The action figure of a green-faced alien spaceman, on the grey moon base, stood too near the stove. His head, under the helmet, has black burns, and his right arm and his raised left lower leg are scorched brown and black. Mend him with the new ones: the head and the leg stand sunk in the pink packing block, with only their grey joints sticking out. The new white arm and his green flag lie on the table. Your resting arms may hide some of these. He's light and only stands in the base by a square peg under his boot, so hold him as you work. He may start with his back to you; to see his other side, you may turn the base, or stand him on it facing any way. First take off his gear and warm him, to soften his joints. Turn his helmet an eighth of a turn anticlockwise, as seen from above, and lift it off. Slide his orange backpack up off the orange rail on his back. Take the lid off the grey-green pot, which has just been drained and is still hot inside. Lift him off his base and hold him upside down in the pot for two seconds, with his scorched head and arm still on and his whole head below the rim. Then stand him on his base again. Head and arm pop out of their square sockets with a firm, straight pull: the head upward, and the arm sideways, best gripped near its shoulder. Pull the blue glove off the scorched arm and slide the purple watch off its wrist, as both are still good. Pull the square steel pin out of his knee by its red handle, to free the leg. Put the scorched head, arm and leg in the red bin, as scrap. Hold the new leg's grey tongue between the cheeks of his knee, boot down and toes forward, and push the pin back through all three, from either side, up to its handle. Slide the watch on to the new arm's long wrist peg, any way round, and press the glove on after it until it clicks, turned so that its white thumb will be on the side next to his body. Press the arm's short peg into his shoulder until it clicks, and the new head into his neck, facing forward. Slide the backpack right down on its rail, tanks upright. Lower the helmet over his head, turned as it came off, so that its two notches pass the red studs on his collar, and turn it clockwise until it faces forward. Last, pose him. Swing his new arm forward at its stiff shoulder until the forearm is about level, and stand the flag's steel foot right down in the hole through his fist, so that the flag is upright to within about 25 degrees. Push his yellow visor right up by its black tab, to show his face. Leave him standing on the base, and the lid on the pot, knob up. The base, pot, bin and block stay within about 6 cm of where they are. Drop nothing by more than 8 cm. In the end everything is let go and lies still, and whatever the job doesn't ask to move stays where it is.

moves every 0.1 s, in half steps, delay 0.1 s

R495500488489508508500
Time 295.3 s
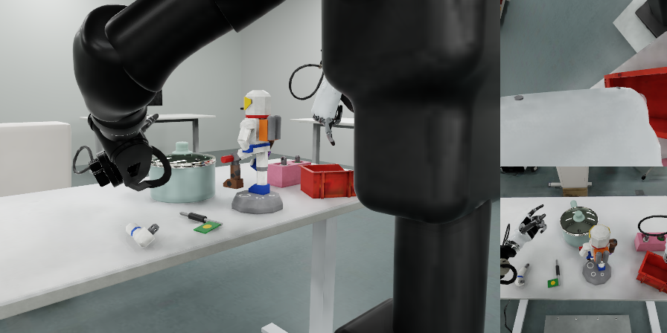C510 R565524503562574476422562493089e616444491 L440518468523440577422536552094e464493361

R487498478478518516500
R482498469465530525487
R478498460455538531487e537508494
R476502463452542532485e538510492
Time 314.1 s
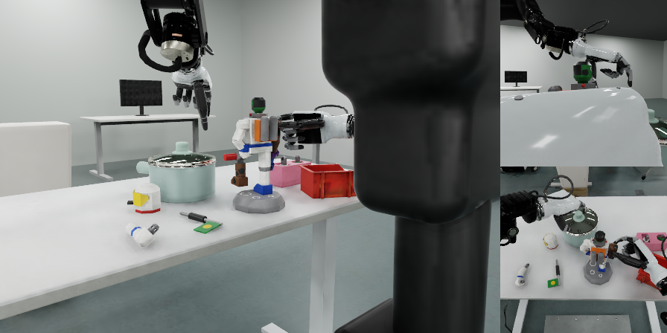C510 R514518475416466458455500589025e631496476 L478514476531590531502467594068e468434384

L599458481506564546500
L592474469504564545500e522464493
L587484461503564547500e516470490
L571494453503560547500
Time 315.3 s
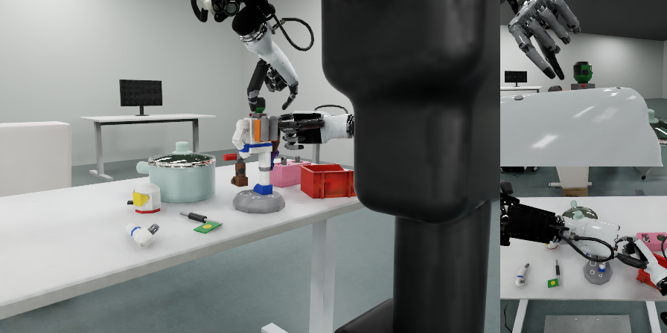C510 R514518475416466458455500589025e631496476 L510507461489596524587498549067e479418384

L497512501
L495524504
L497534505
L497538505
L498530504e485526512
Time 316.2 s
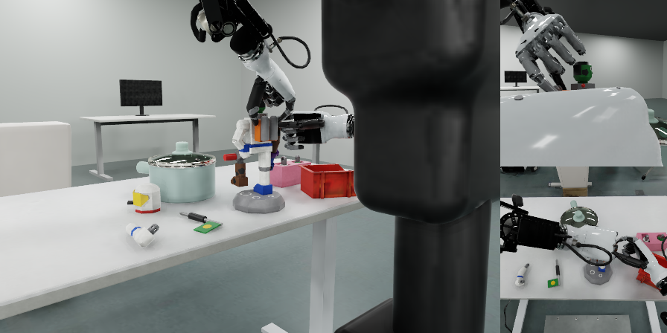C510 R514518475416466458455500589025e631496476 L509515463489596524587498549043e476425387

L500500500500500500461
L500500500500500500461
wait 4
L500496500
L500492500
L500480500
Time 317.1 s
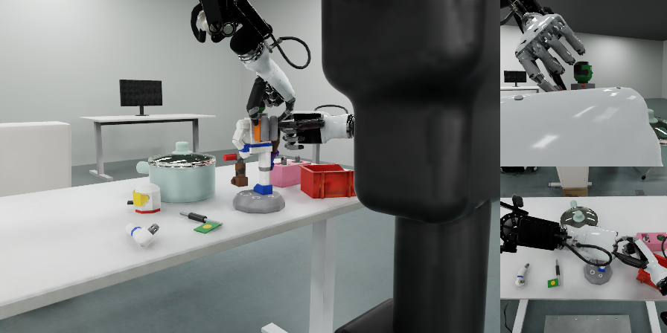C510 R514518475416466458455500590025e631496476 L509515463489596524587498549043e476424387

L500472500
L500458500
L498448499
L500450500e495482470
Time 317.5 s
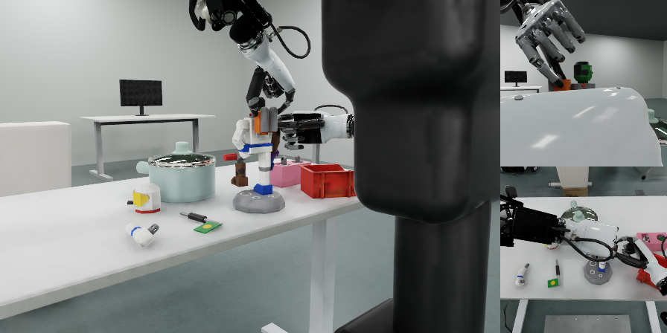C510 R514518475416466458455500589025e631496476 L509508463489596524587498549043e477421384

L500460500e495488475
L500478500
L502490501
hold
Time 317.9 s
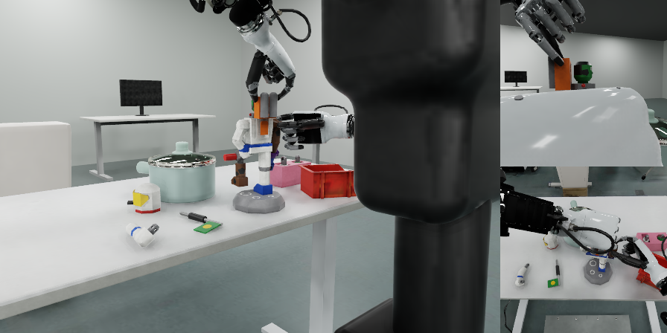C510 R514518475416466458455500589025e631496476 L509503463489596525587498549043e476419380

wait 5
L499504488498496499490
L499508475499492497490
L494512468499488497490
L490514468497484496490
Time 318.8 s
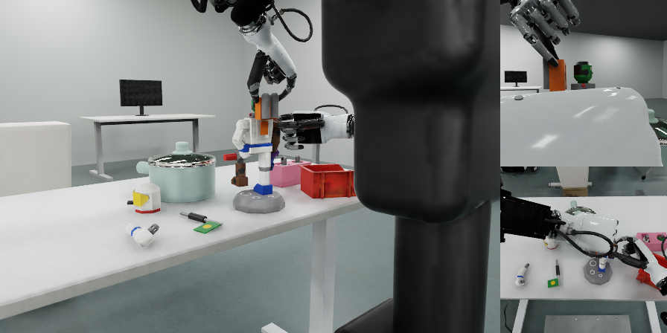C510 R514518475416466458455500589025e631496476 L509504459489597524585497552043e476418378

L462528465497468492490
L437544461495454488490
L413562460493444487490
L401566465495442488490
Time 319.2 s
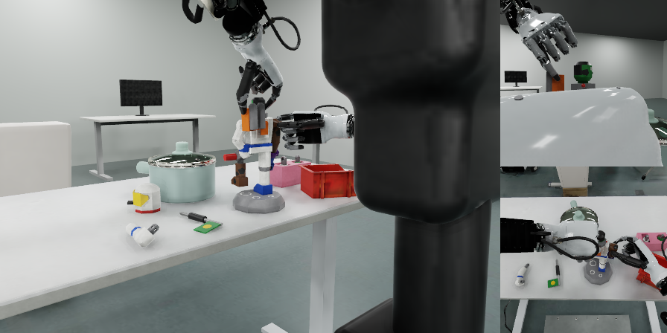C510 R514518475416466458455500589025e631496476 L500510453489598519569494572043e472420374

L395570469493442492490
L393568472492444494490
L390566478495446497490e469550500
L387564478496448500490e472552502
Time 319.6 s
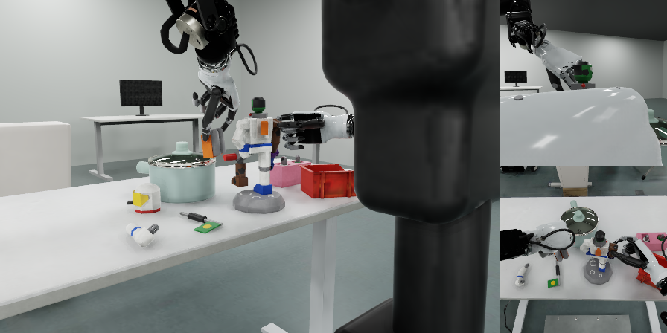C510 R514518475416466458455500589025e631496476 L478523447488599511534494594043e467428374

L388564481495450502490
L387562485494452504490
L389560488493454505490
L386558494495454506490
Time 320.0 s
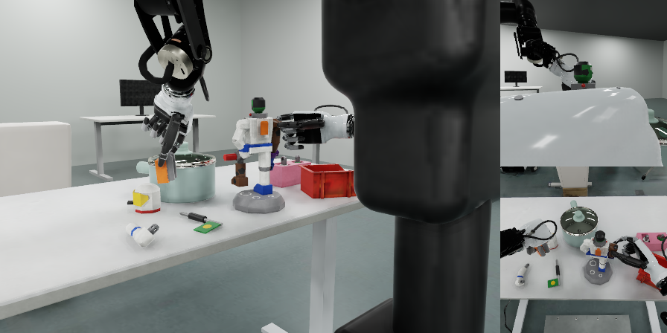C510 R514518475416466458455500589025e631496476 L452536444483599501494498600043e463439377

L386556503496458507490
L386556507495460509490
L406544517496470507490
L428532526497478505490
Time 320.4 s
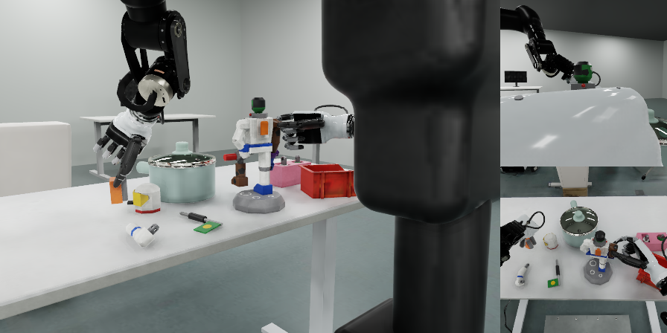C510 R514518475416466458455500589025e631496476 L429546445479598493466500594043e463450384

L446522531498486504490
L459518531498490504490
L479526519
L496536507
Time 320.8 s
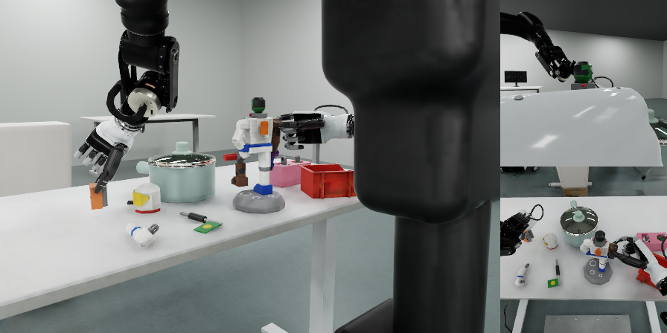C510 R514518475416466458455500589025e631496476 L421549450477597490459500591043e465457389

L503534499
L501524498
L500512500
L503506499
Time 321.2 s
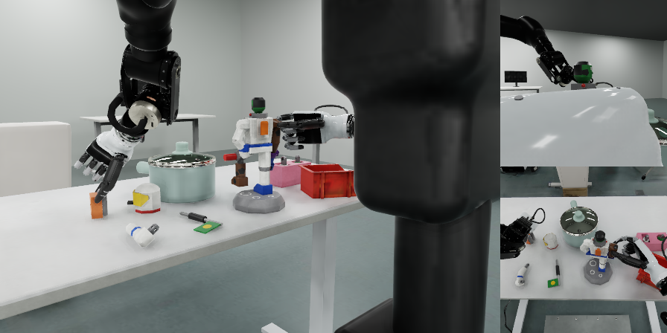C510 R514518475416466458455500589025e631496476 L420555451478597490458500591043e466461390

hold
hold
L500502500500502500525
L500502500500502500525
L500502500500500500520
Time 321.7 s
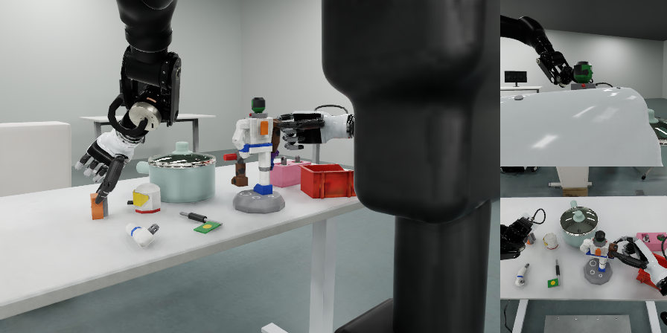C510 R514518475416466458455500589025e631496476 L421555451478597490459500591049e466462390

L499502497500500500505
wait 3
L499502497
L499500497
L504482500
L507462504
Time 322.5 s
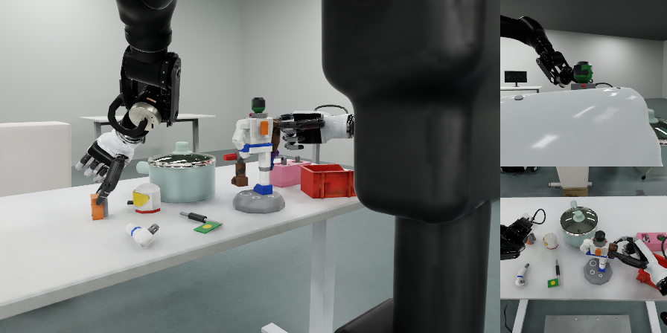C510 R514518475416466458455500589025e631496476 L421554451478597490459500591057e466461390

L511454517506496496500
L518458523510494489500
L538460549523486473500
L553456572534478459500
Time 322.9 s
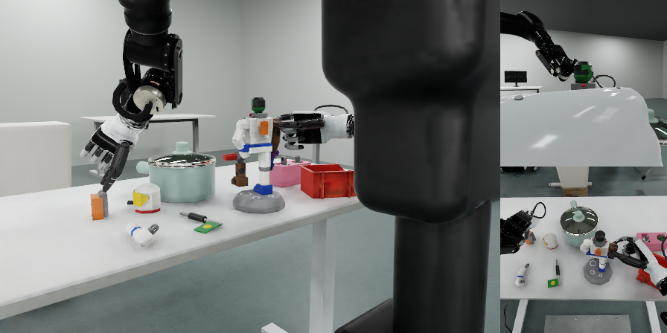C510 R514518475416466458455500589025e631496476 L425547454485599494455498590057e465456389

L563452588543474448495
L564448594546472445495
L566448595547470443500e501508503
L570454592545470442500e504516506
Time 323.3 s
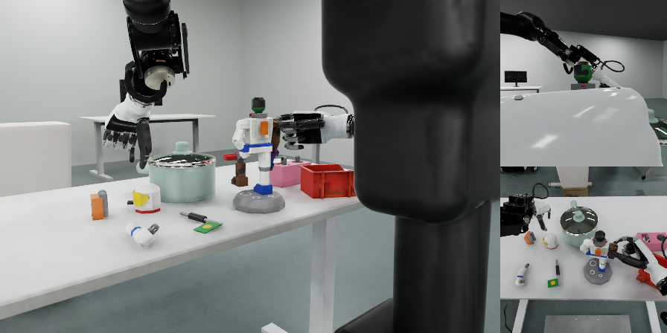C510 R514518475416466458455500589025e631496476 L440536474524592529435493575057e464456388

L567456588543474446500
L566462581540476448500
L546474555527482464500
L533484537518488478500
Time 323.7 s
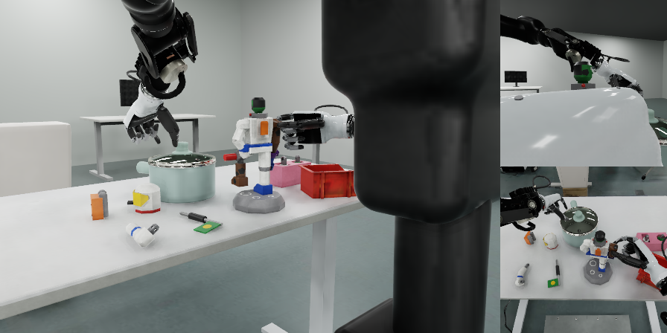C510 R514518475416466458455500589025e631496476 L451529488544571556422499563057e465460389

L515494519508494488500
L506500505
hold
hold
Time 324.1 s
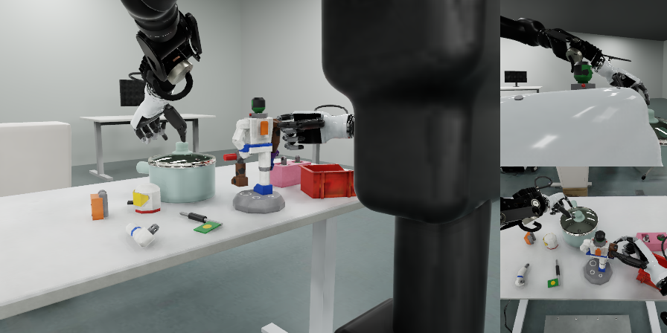C510 R514518475416466458455500589025e631496476 L454527492546564561420501560057e465462390

hold
L507508508
L511516514502500501500
L517520520
L517522520
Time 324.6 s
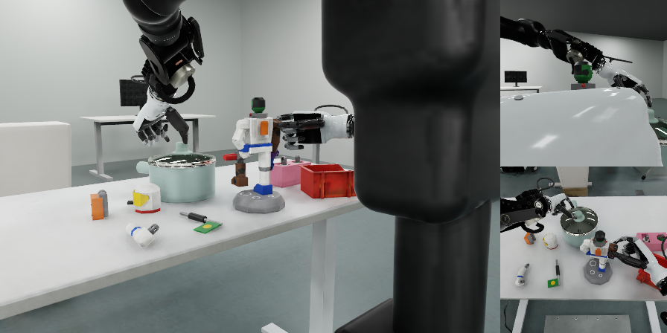C510 R514518475416466458455500589025e631496476 L455530494546564562420500559057e467464392

L515518519
L512514513
L505506507500500500460
L503504504500500500460
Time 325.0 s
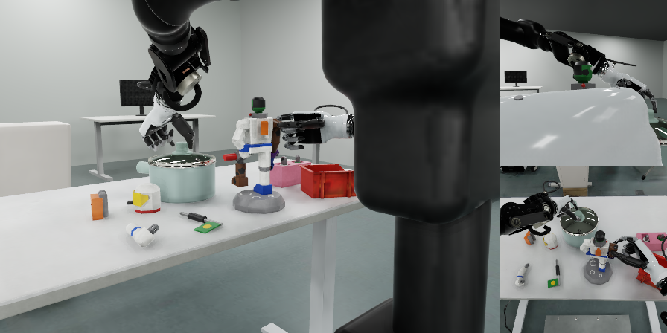C510 R514518475416466458455500589025e631496476 L457532496546564562420500559045e469466395

L502500501500500500469
L502500501500500500473
L502500501500500500473
L502500501500500500473
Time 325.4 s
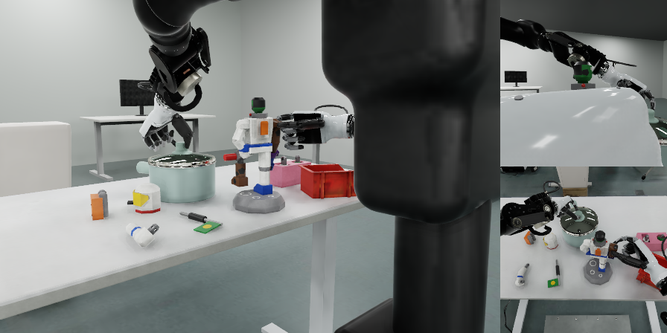C510 R514518475416466458455500589025e631496476 L457532496546564562419500559031e469466395

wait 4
L500498500
L500496500
L500482500
L500468500
L496456503
L494454504
L495470504
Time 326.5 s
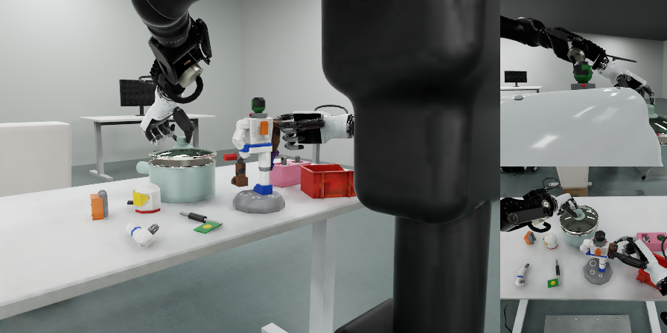C510 R514518475416466458455500589025e631496476 L458528496546564561420501560031e469464394

L495484504
L496492503
L496492503
L496492503
L496492503
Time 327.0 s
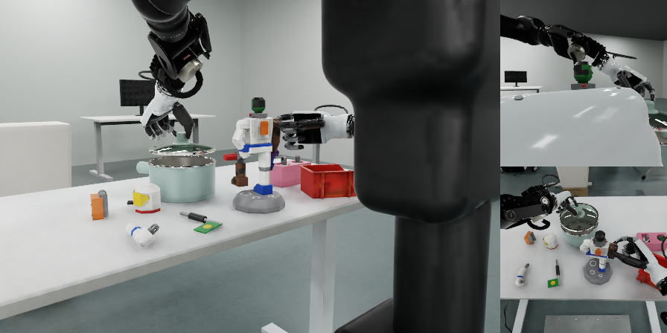C510 R514518475416466458455500589025e631496476 L458526496546564561420501560031e468462394

L497494501
L497496501
hold
hold
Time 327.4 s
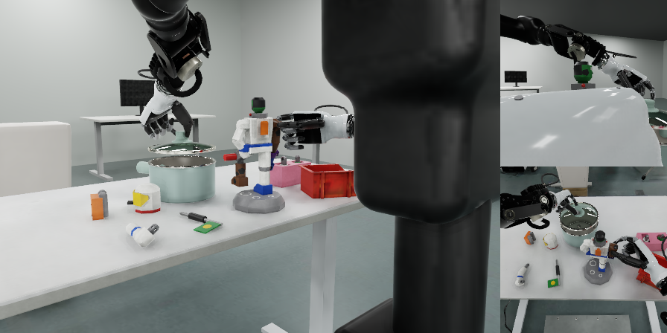C510 R514518475416466458455500589025e631496476 L458525496546564562420501559031e468462393

hold
L489498490
L478498477501496498490
L454496454501492498490
L440498438500490496490
L423500418500486496490
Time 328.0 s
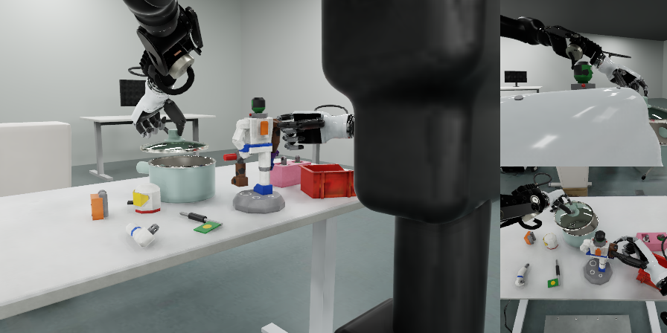C510 R514518475416466458455500589025e631496476 L450524489545562564417501556031e463460386

L417502408500484496490
L413504402499484497490
L416506401499484497490
L419512400499482497490
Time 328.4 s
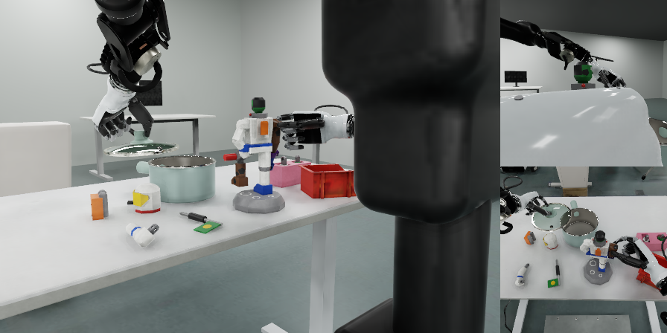C510 R514518475416466458455500589025e631496476 L436523473540561568413503549031e457458373

L419516400499482497490
L421524399499482497490
L423530400499482497490
L428542400498480499490
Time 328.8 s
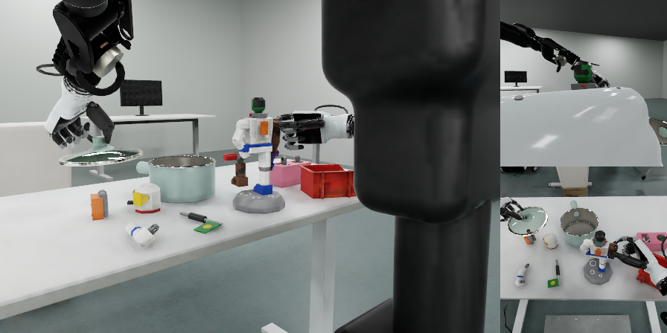C510 R514518475416466458455500589025e631496476 L420526454532560573408504538031e455457360

L428548400497478501490
L434558401496478503490
L436564405496478503490
L446574407495478502490
